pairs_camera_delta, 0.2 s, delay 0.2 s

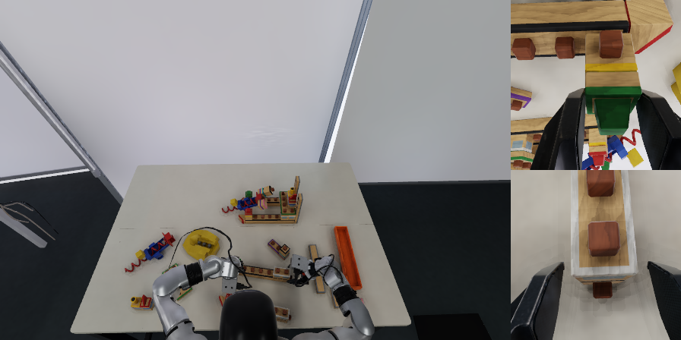R 131 397 949, -71 38 59, 17 -72 67, 52. L -74 352 939, 6 26 96, -99 -14 10, 31. Camera 1015, 0 -67 -74

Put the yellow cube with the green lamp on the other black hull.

R: position x=+0 y=+0 z=+0 rotation rx=+0.1 ry=-0.1 rz=-0.1 grip=+1 | L: position x=-4 y=+24 z=+10 rotation rx=-2.8 ry=-1.0 rz=+1.7 grip=-12
